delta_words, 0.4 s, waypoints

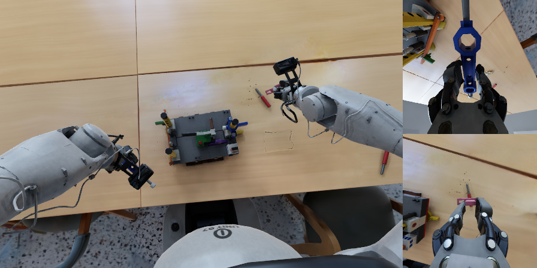R 296 758 342, -22 79 57, 93 0 36, 23. L -254 714 52, 6 100 -6, -65 -1 -76, 28. Camera 909, 0 98 21, 100 0 0

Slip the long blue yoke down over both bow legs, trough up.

R left 132 up 35 near 13 ccw 27 close 23 L right 90 up 60 away 66 cw 27 close 28
